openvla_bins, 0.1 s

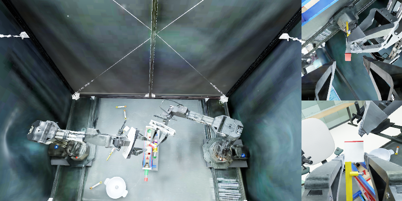R 20 231 934, -49 80 -36, -85 -33 42, 29. L -20 230 900, 79 20 58, 31 -95 -9, 42. Camera 1244, 2 -45 -89

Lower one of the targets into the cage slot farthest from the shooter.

128 128 128 128 128 128 0 130 128 129 128 128 128 172
